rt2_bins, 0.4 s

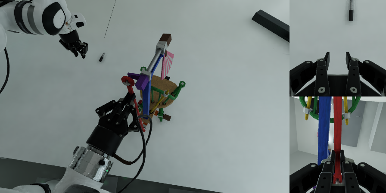R 333 73 354, 96 -29 -5, 28 95 -12, 11. L 642 410 128, 0 -1 -100, -15 -99 1, 39. Camera 140 8 756, 45 5 -89, 14 -99 1

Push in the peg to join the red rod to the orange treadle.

0 128 128 128 128 128 128 255 151 108 109 128 128 128 143
